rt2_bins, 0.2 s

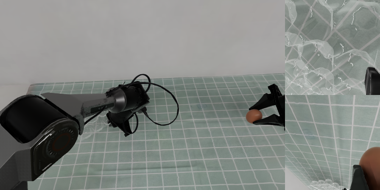R 327 -289 119, 18 57 -80, -98 6 -18, 42. L 366 176 40, 20 47 -86, -73 -51 -45, 4. Camera 7 46 581, 67 3 -74, 0 -100 -4

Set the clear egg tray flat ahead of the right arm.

0 128 128 128 128 128 128 160 128 128 130 128 128 128 250
